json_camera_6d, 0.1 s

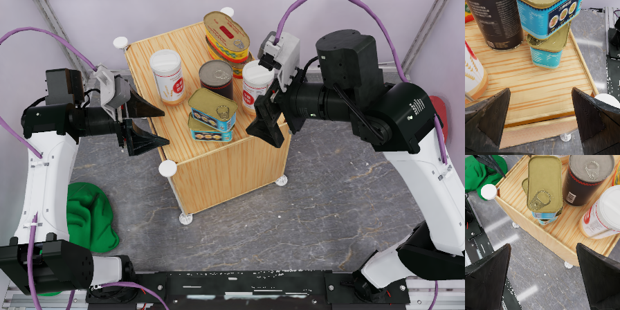R 52 -78 642, -77 -14 62, 48 -76 43, 74. L -153 -63 755, 97 -12 23, 22 84 -50, 72. Camera 961, -3 -50 -86
{"right": {"position": [0.052, -0.078, 0.642], "rotation": [-0.413, -0.633, -0.655, 0.484, -0.762, 0.430], "gripper": 0.074}, "left": {"position": [-0.153, -0.063, 0.755], "rotation": [0.136, -0.534, -0.835, 0.224, 0.837, -0.499], "gripper": 0.072}}

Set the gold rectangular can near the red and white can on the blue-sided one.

{"right": {"position": [0.052, -0.078, 0.642], "rotation": [-0.413, -0.633, -0.655, 0.484, -0.762, 0.430], "gripper": 0.074}, "left": {"position": [-0.154, -0.062, 0.757], "rotation": [0.141, -0.542, -0.829, 0.227, 0.833, -0.506], "gripper": 0.072}}
